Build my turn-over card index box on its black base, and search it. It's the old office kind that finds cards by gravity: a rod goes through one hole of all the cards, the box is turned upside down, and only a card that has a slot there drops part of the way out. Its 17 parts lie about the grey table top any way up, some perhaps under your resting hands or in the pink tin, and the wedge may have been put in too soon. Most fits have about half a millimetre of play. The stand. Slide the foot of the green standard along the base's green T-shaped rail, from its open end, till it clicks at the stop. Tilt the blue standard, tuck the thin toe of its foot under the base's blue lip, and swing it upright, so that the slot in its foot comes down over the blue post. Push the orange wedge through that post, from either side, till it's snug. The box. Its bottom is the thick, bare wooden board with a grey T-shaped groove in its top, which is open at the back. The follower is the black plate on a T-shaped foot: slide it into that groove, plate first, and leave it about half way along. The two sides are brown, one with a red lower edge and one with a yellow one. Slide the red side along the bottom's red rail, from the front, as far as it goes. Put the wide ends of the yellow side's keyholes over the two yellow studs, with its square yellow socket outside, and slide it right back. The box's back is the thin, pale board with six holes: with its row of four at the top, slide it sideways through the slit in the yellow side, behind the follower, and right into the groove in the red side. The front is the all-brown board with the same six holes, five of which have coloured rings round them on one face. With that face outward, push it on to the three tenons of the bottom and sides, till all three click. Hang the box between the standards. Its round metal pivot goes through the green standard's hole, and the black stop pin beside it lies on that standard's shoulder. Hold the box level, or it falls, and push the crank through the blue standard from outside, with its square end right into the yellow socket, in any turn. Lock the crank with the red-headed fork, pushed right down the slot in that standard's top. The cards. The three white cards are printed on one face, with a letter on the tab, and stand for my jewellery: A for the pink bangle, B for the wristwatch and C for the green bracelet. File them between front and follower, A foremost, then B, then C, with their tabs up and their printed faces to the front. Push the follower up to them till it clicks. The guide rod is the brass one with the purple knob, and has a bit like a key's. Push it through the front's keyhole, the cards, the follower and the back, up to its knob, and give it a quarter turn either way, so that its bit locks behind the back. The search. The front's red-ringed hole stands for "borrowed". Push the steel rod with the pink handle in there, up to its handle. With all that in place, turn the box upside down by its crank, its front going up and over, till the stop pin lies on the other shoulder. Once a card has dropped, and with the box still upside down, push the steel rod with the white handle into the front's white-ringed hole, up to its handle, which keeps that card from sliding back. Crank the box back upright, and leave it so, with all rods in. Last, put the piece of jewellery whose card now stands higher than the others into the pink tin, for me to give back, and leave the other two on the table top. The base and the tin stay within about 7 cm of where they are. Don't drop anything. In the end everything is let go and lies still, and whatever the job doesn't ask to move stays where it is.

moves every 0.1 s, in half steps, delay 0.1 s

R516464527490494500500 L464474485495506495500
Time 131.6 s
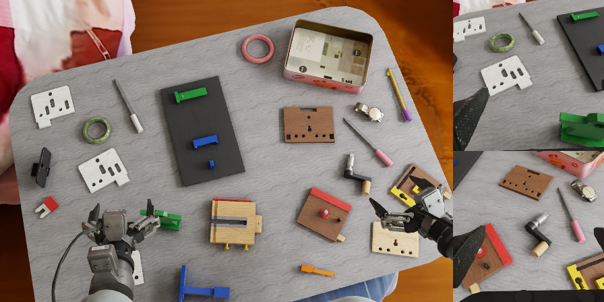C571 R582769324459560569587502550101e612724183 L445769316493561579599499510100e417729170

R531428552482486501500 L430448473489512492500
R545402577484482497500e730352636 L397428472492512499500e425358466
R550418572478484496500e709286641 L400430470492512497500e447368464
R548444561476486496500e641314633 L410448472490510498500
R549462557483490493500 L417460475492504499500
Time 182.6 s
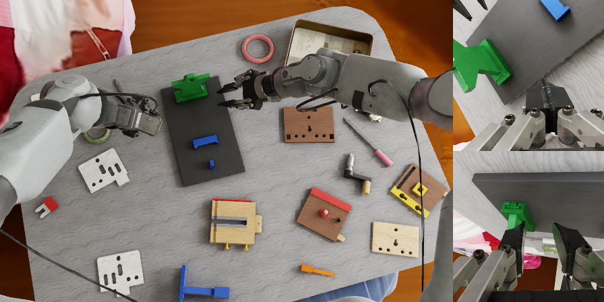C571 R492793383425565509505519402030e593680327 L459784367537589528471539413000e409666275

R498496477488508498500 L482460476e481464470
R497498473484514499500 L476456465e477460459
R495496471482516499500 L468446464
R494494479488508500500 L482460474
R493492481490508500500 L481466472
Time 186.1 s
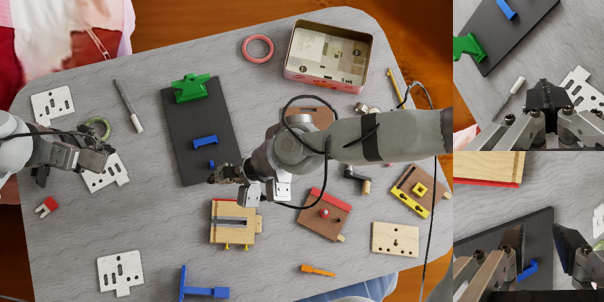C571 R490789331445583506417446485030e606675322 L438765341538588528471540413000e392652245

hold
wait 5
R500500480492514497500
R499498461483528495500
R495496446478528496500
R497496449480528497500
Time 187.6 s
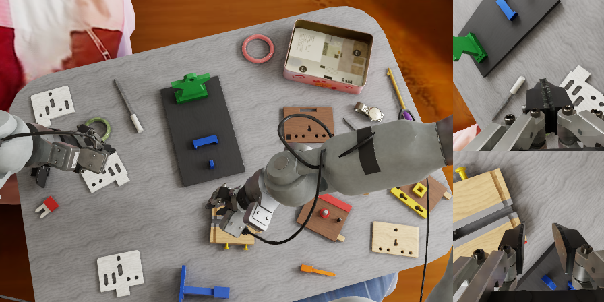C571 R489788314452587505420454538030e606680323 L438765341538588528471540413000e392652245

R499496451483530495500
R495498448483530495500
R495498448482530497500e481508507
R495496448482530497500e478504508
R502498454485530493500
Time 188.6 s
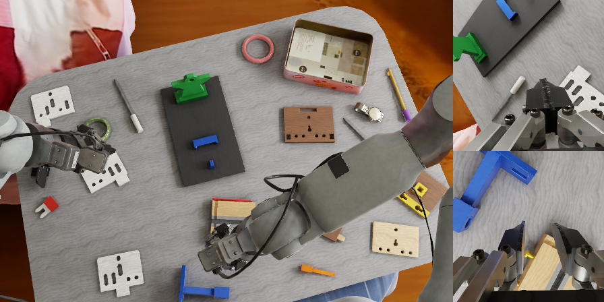C571 R489788290462592502458481589030e590676328 L438765341538588528471540413000e392652245

R498498453487530494500e460506507
R500498453487532494500
R499498451487532496500
R497500449489530496500e457506504
R496498457490524498500e444480506
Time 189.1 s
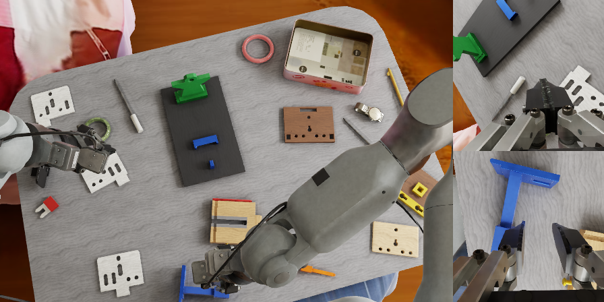C571 R489788279468595502487494599030e582680329 L438765341538588528471540413000e392652245

R501498472494518497500
R504500489496510497500
R498506487498504500500e465472502
R495512491498504500500e457468501
R498514498498502498500
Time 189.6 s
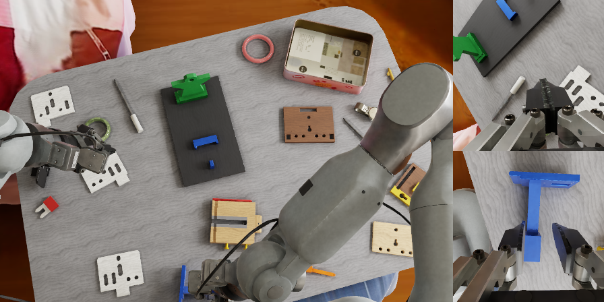C571 R488788273469595501500499600030e573677330 L438765341538588528471540413000e392652245

R498512500498506498500
R497510495498506498500
R497510491e480502498
R497510495500504500500e482500499
R500508498
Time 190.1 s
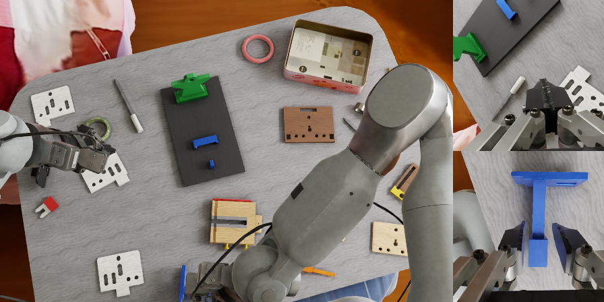C571 R487791271470596501504500600030e568677330 L438765341538588528471540413000e392652245

R500504500
hold
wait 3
R498518502
R493532503
R493532503
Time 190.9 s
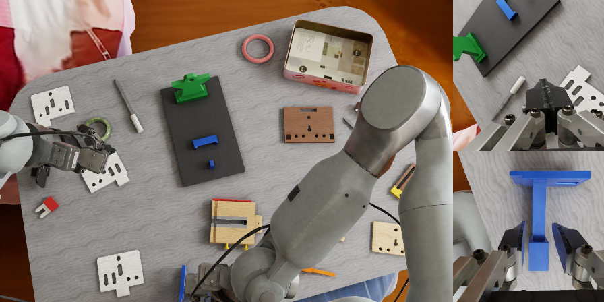C571 R487793271471596501505500600030e566678330 L438765341538588528471540413000e392652245

R493526503
R494522501
R494518499
R494514499
R496512501
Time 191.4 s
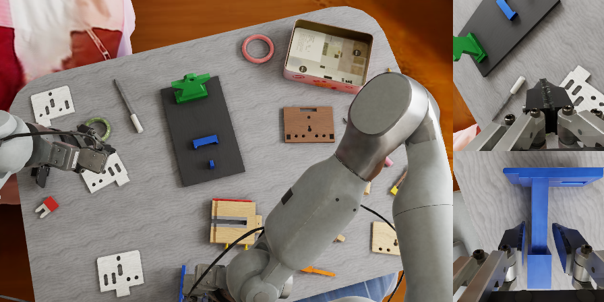C571 R485799272471596501505500600030e563682329 L438765341538588528471540413000e392652245

R498508502
R496508499
R496510499
R496512499
R498508500
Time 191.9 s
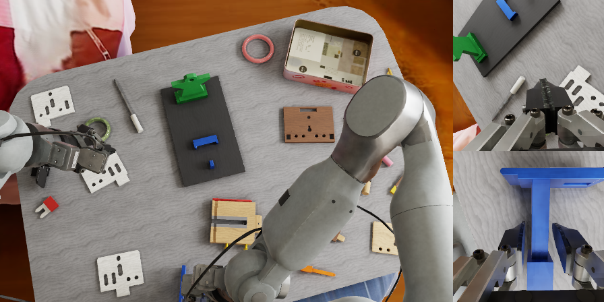C571 R485802272471596501505500600030e562684329 L438765341538588528471540413000e392652245

hold
hold
hold
hold
R498500500500502500471
R500500500500502500471
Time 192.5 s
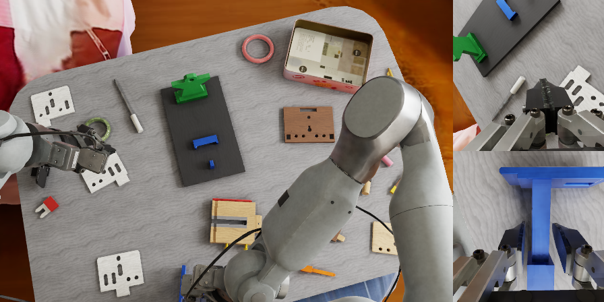C571 R484803272471596501505500600025e562685329 L438765341538588528471540413000e392652245

R500500500500500500481
R500498500500500500487
R500498500500500500487
R500498502500500500487
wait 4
R500476500 L512502512505514505500
R500454500 L522504522511528508500
R497438508508490503490 L528506525513532506500
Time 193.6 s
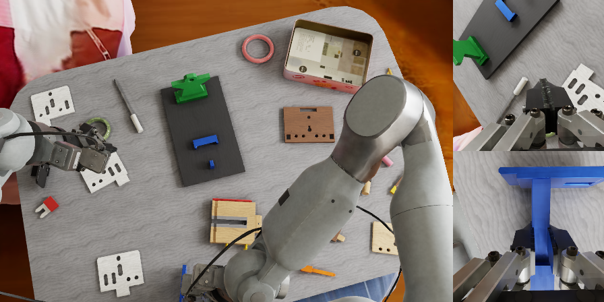C571 R485801272471596501506500600014e562684329 L439765342537588528467541415000e393652246

R496432513515482505490 L522512524513532506500
R497446520523478508490 L522514522513532506500
R498462522525474510490 L524516525513532506500
R506474523525474508490 L522518522511532506500
R505476527525474508490 L522520522511532506500
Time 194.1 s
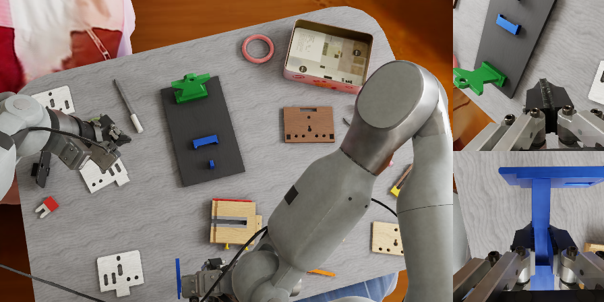C571 R484787277464593512489483598014e563671329 L446767349541587527438548438000e396654255

R505478529525474507490 L520520524513532506500
R507480532525474507490 L522522522513532506500
R504484533525474508490 L522524522513532506500
R506486534525474508490 L523524520511532506500
R508488536525476507490 L521526520511532506500e526508539
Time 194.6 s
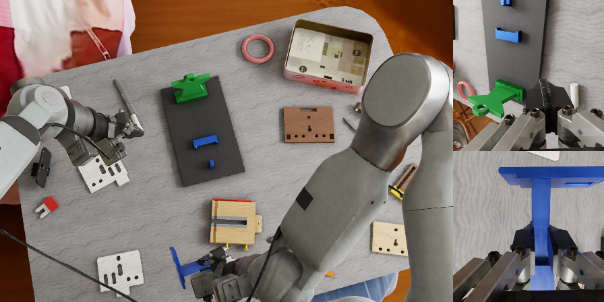C571 R483782284453586522470462587014e563663328 L451772354543587525421549464000e400658262

R508488536525476507490 L520526522513532506500e531504540
R506490536525474507490 L513528517513532508500
R506492536525474507490 L513528517511532508500
R506494538525476508490e513484496 L519528518511532506500e537502543
R505494540525476508490e518490499 L520526522513532506500e547494547
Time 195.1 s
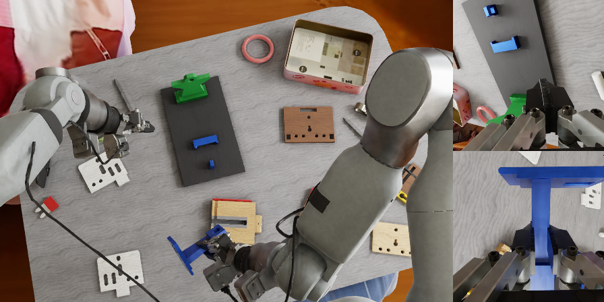C571 R483778293441575528455440567014e563655327 L456778359544587521411546497000e406661271

R506496544525476507490 L509530518512532510500
R506496544525476507490 L509528520513532508500
R504496545527476507490e514494499 L515532517513532506500e548504541
R504498543527476507490e522502502 L515532517513532506500e553502542
R506500546525478508490 L507532516512532510500
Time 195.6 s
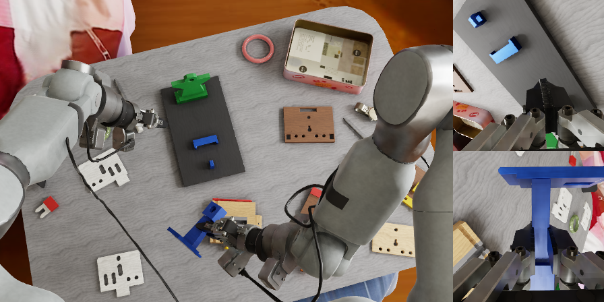C571 R483775303428563528448423538014e566652326 L463784364547586519414541530000e416662281

R504500543525476508490 L508528522513532508500
R504500545525476507490e516502501 L515532517511532508500
R504500545525476508490e526508503 L515530519513532508500
R505502550525478508490 L517534517513532506500
R504504545527476509490 L517538517513532506500
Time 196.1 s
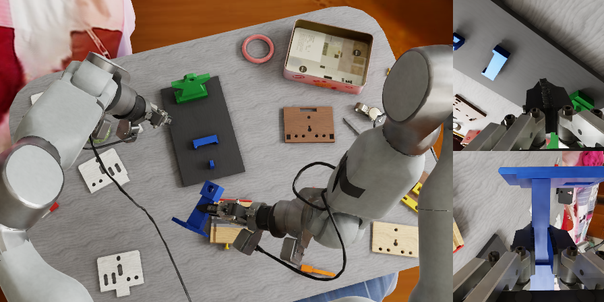C571 R483774314416549522450413504014e569652326 L467791369545588514427528562000e427667289

R503502543527474509490e517516505 L518548511507518505500
R504506543525476507490e528518505 L519552509
R503504549525478508490 L510544502
R501502543527474509490 L502532500e494536497
R503506543527474509490 L494522499e487528494
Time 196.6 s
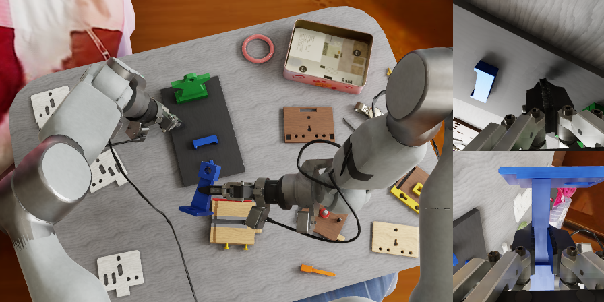C571 R483774323408538511460412473014e571656327 L471801371544589513434523571000e432675293

R503506543525476508490e519528505 L493522493
R503510543525476508490e527532507 L492522488
R501506549527476511490 L494520489
R500506545527474509490 L494520489
R501510543527474509490 L494520489
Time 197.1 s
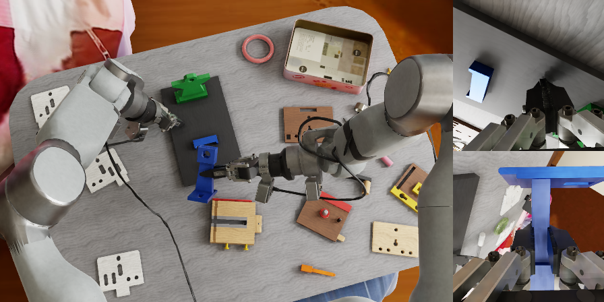C571 R483775333404529496478419445014e573663329 L471801371546588514434523571000e430677292

R501510543527474509490e509542506 L494520489e491518494
R501514543527476509490e515546505 L494520489e489520494
R500510547527478511490 L494520489
R499514540527474509490 L494520489
R499518540527474509490 L494520489
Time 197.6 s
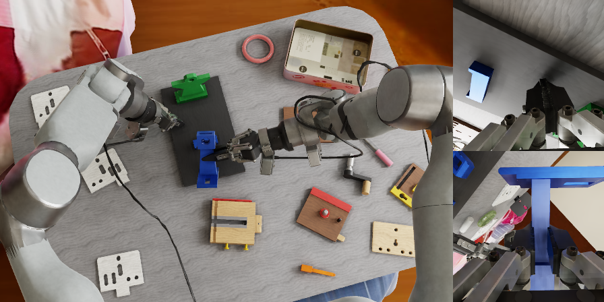C571 R484778342405524479499434425014e572673330 L471801371546588514434523571000e429678291

R499518540527474509490e506564499 L494520489
R500524535525476508490e511568496 L494520489
R496518536519484509490 L494520489
R497520526515486507490 L494520489
R498512514509492504490 L494520489e493518495
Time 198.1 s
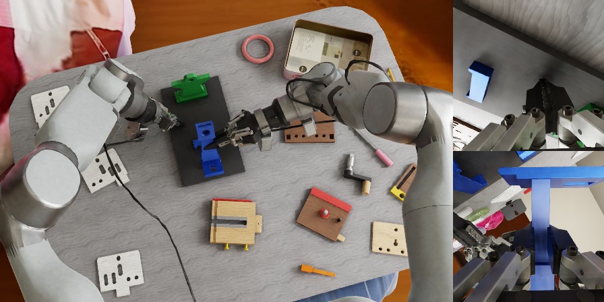C571 R484783349409523465521450416014e571688329 L471801371546588514434523571000e429678291

R498512510e513524496 L494520489e493518495
R497512506e515524495 L494520489
R496510509 L494520489
R497510508 L494520489
R497510504502498500490 L494520489
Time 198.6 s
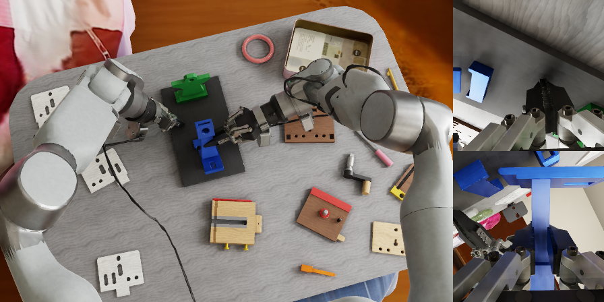C571 R484786352410523464523453415014e572695328 L471801371546588514434523571000e428679290

R495510503 L494520489
R497508504e505522495 L494520489
R498504502e509516495 L494520489
L494520489
L494520489
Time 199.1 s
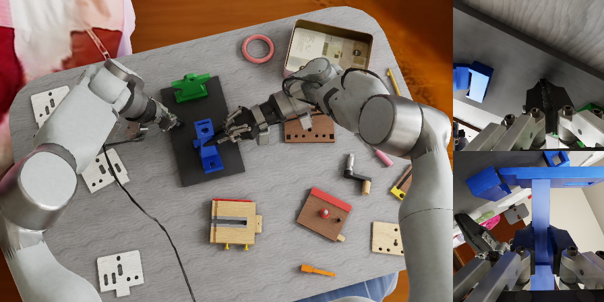C571 R483788353410523463523454414014e572698327 L471801371546588514434523571000e428679290

L494520489
L494520489
L494520489
L494520489
L494520489
L494520489
L494520489
L494520489
L494520489
L494520489
R499502504502500500490 L494520489
R498502510504500501490 L494520489
R499500508 L494520489
R495500507506498501490 L494520489
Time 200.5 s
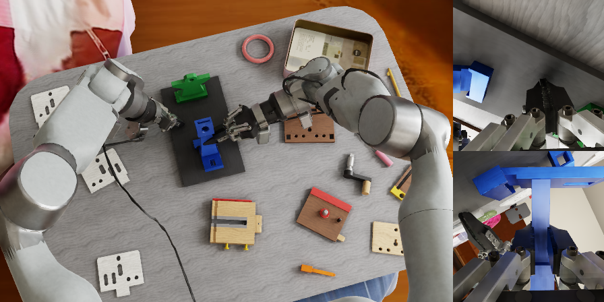C571 R483788354410524463523455414014e572699327 L471801371546588514434523571000e428679290

R494500509508498503490 L494520489
R496500509 L494520489
R499500504 L494520489
L494520489
L494520489
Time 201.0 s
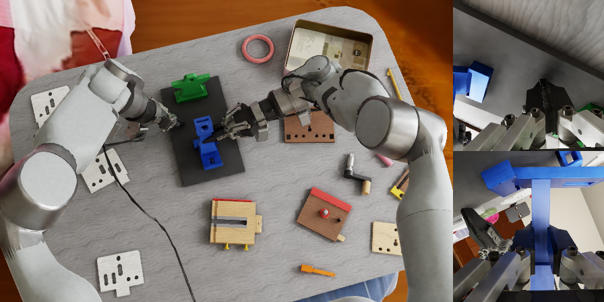C571 R483788355410523463525458413014e572700327 L471801371546588514434523571000e428679290

L494520489
L494520489
L494520489
L494520489
L494520489
L494520489
L494520489
L494520489
L494520489
R501502494516500503490 L494520489
R502504488531502508490 L494520489
R504504487531502510490 L494520489
R504506487527502509490 L494520489
R502506490521500506490e530488501 L494520489
R502506490520500503490e567510491 L494520489
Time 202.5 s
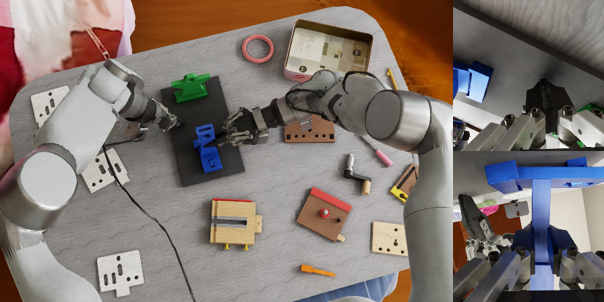C571 R483789352408525469527483405014e576694328 L471801371546588514434523571000e428679290

R502506490521502506490 L494520489
R502506490519504509490 L494520489
R501504494511504506490 L494520489
L494520489
L494520489
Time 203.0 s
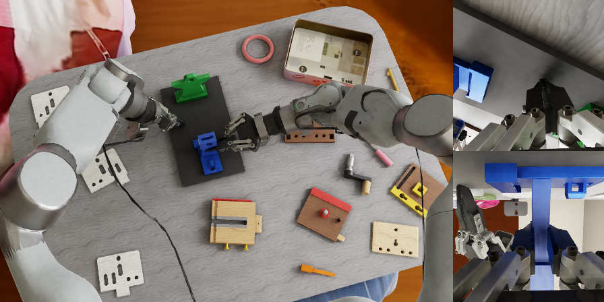C571 R484790351407526474527500404014e590698325 L471801371546588514434523571000e428679290

L494520489
L494520489
L494520489
L494520489
L494520489
L494520489
L494520489
L494520489
L494520489
L494520489
L494520489
R500500500500500500514 L494520489
R500500500500500500512 L494520489
R500500498500500500510 L494520489
L494520489
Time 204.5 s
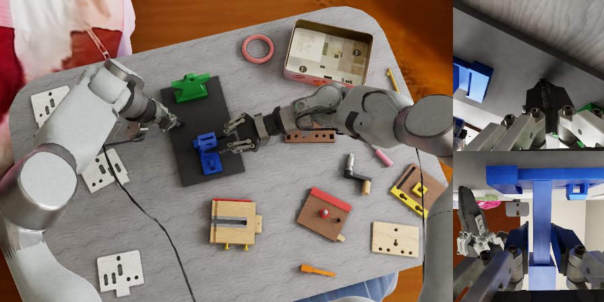C571 R484790351407526475526500403024e591698325 L471801371546588514434523571000e428679290

R501498496 L494520489
L494520489
R501498496 L494520489
R501498496 L494520489
L494520489
R518494501 L494520489
R531490508 L494520489
R532490514 L494520489
R515490509 L494520489
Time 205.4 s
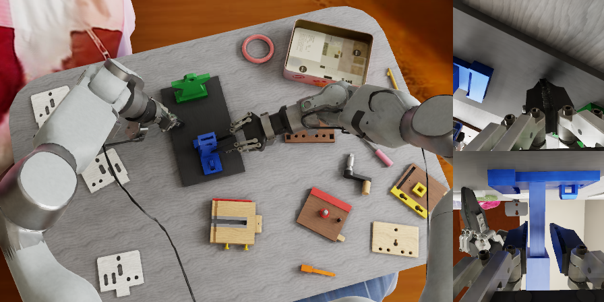C571 R488790351407526474526499404025e593698324 L471801371546588514434523571000e428679290

R513492506 L494520489
R515492505 L494520489
R515494505 L494520489
R511494504 L494520489
R509494504e516506493 L494520489
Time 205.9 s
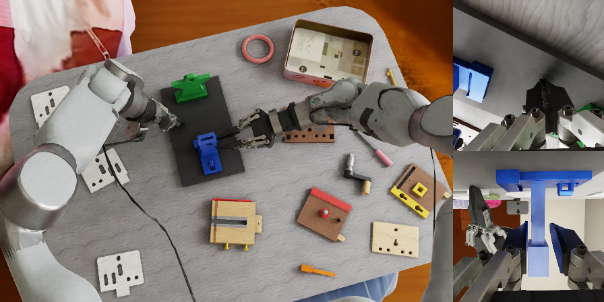C571 R492789353407526475526500403025e596697323 L471801371546588514434523571000e428679290

R509494504e516508493 L494520489
R509494506 L494520489
R509496504 L494520489
R506498503 L494520489
L494520489
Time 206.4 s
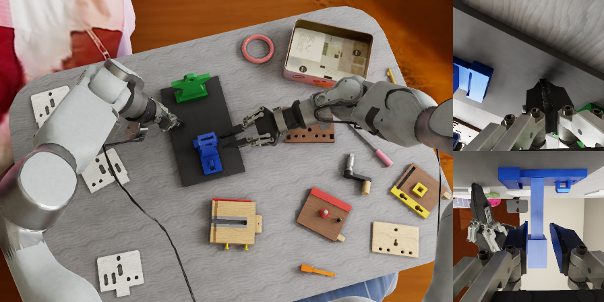C571 R495788353407526474526500404025e599698322 L471801371546588514434523571000e428679290

L494520489
L494520489
L494520489
L494520489
L494520489
L494520489
L494520489
L494520489
L494520489
L494520489
L494520489
L499508494
L505496497
L495472495
L485448493
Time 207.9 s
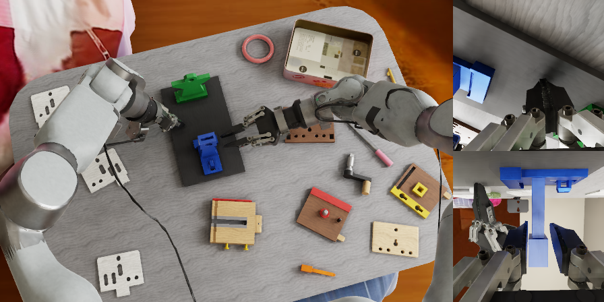C571 R495787354407526475526500404025e599698322 L471801371545588513433523571000e428678290

L484458501
L494486501
L503504494
L501504496
L501504496
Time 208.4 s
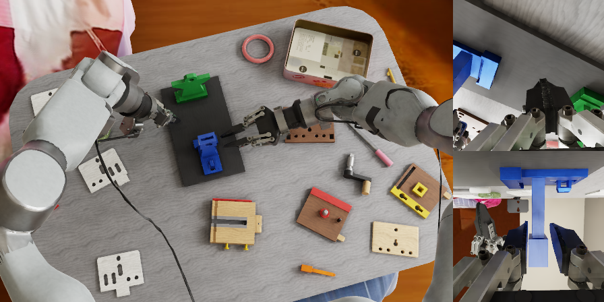C571 R495787354407526475526500404025e599698322 L469794371544589514433523571000e425673289

L500504498
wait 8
L489494472502508498530
L480488444505514497530
L475484437505512495524
L487488435505514495507
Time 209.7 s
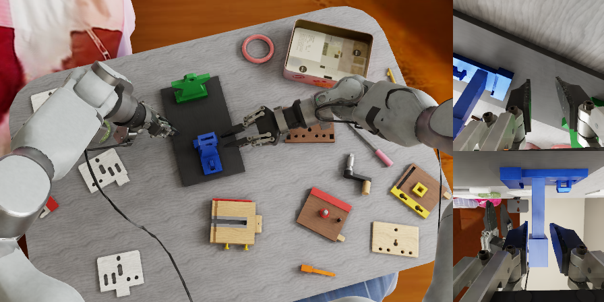C571 R495787354407526475526500404025e599698322 L466794363546588512438522575027e420670286

L493494428505514495500
L495496426505514495500
L497496449503510496500
L507496450503510496500
L510496441507514495500
